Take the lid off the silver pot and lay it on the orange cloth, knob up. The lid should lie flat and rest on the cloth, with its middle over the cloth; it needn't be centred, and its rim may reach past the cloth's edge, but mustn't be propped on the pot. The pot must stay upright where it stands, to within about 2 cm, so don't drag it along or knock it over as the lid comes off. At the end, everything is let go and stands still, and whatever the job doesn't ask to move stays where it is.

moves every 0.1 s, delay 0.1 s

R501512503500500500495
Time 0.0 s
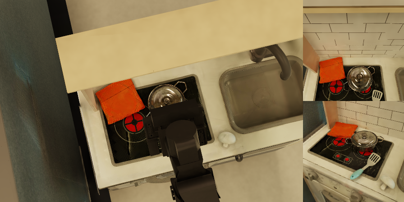C579 R508798295481567572597501524073

R501524506500500500495
R503540507499500499490
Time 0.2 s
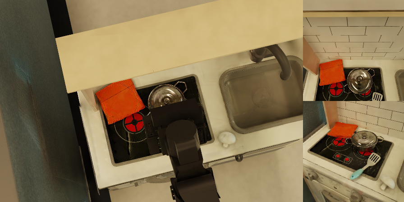C579 R507798298481563575597501524065

R505554505495500498500
R507550504495500498500
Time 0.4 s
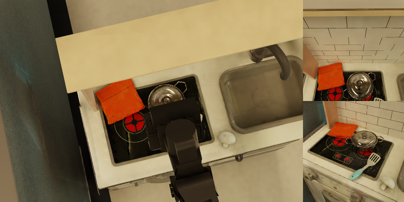C579 R507804300481563576597501524059

R506550507495500498496
R505554510495499499500
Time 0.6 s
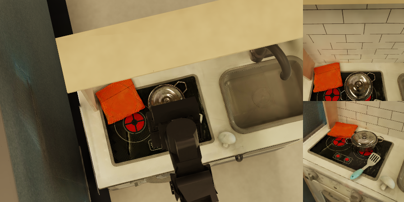C579 R508808302482562577597501523059

R504555510494499499500
R503557510493499498500
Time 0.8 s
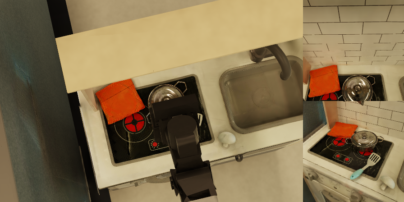C579 R509814306482561577598501522054

R502555513494499498500
R502552512494498498500
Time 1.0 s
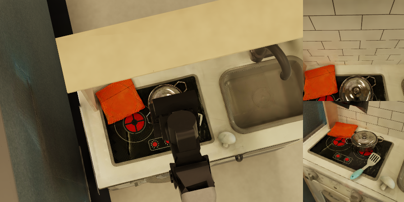C579 R508820310482560578598500522054

R503551510493499498492
R502546508493499499492
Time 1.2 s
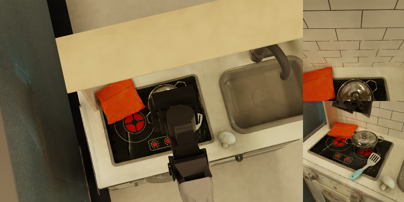C579 R508826313482561577598500522050

R501540507494499499500
R502537503494498499500
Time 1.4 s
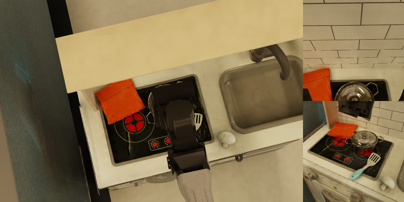C579 R508829316483561577598500522046

R502531500494498499500
R502528498494499499494
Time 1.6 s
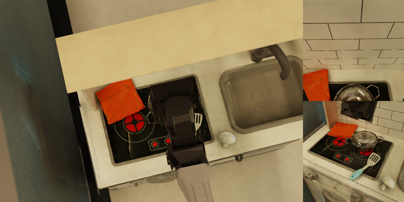C579 R508832318482561577598500522046

R501526499495499499494
R501524500496499499500
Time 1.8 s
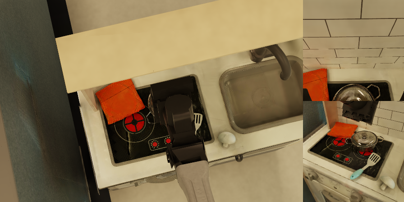C579 R508834318482562577598500522037

R501523500496499499500
R501523500495499499500
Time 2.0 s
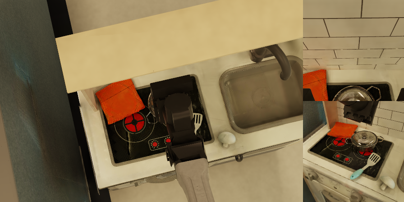C579 R507835320482562577598500522039

R501522500495499499500
R501519500496499499500
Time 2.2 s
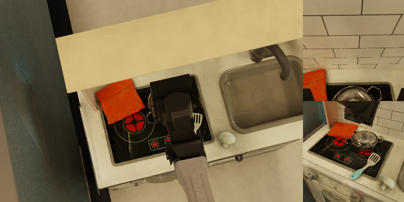C579 R507838320483563575598500522039

R501513501
R501511500
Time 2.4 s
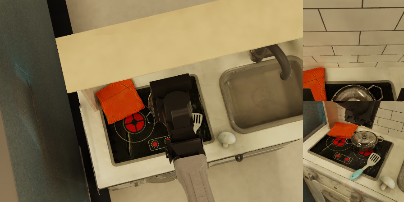C579 R507838320483563575598500522039

R501510499
R502510499
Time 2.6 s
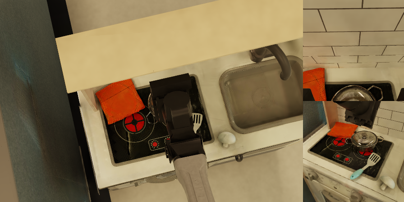C579 R507838320483563575598500522039

R501510499
R501510499
R501508499
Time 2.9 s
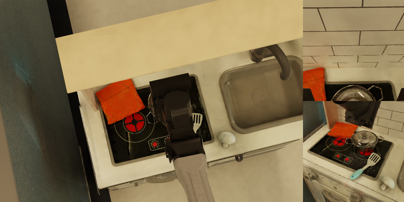C579 R507840320483564575597500522039

R501505499
R501502499
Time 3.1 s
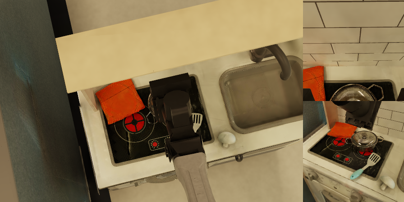C579 R508840320483565574597500523039

R501502499
hold
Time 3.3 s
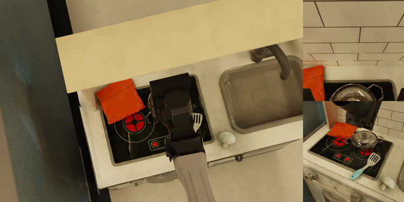C579 R508840320482565574597500523039

hold
R500502499
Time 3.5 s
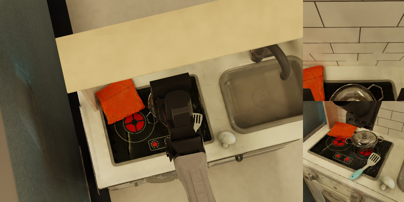C579 R508841320482565574597500523039

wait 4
R500506498
R500510497498500499500
R500514494496500499500
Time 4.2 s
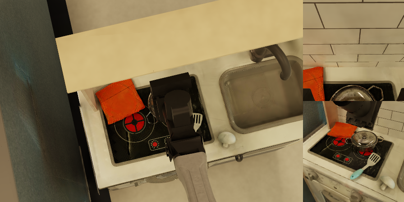C579 R508840321482564575597500523039

R500516492495500499500
R500515492496500499500
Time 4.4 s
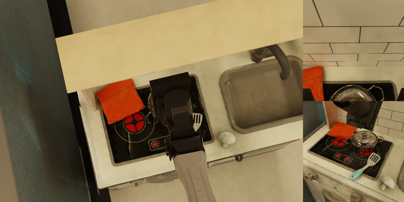C579 R508842320482565574597500523039

R500515492496500499500
R500515492496500499500
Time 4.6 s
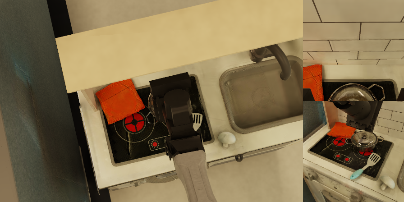C579 R508844320482566573597500523039

R500513494496500499500
R500509495
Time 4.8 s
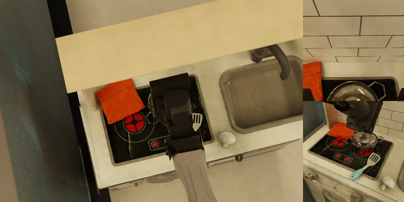C579 R508845319483567572597500523039

R500506495
R500504496
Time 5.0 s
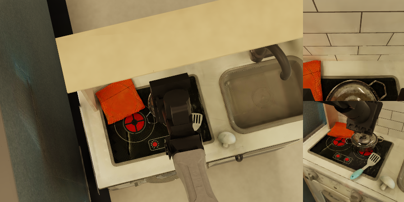C579 R508846319483568572597500523039

R500504496
R499504496
R500504496
R500504496
R500503496
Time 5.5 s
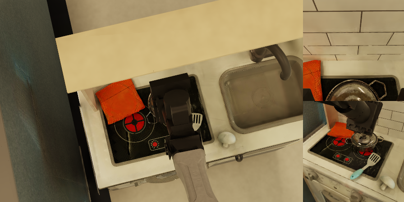C579 R508846319483568571597500523039

R500502497
hold
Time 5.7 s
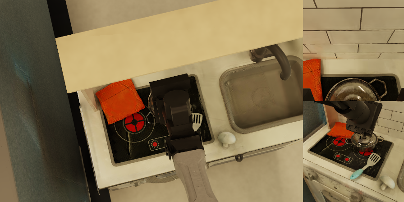C579 R508847318483569571597500523039

hold
hold
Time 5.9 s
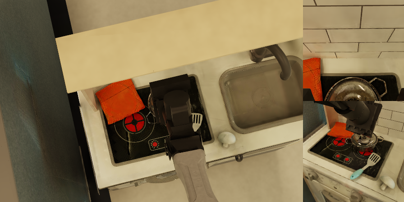C579 R508847318483569571597501523039

hold
R500499500501500500461
R500499501501500500461
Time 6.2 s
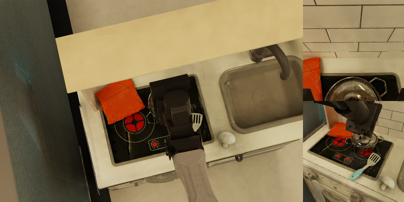C579 R508847318483569570597501523019

R500499501501500500475
R500498502501500500487
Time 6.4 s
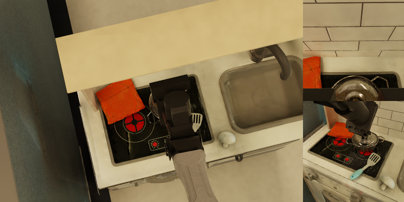C579 R508847318483569570597501523013

R499498502501500500487
R499498502501500500487
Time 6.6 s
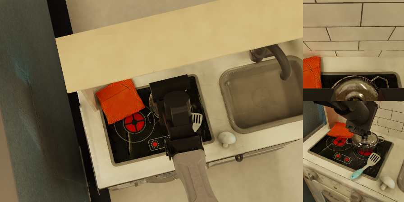C579 R508847318483569570597501523013

R500490503503500501490
R500482504505500501490
R499471505507500502490
R498460506510500502490
R498465506509500502490
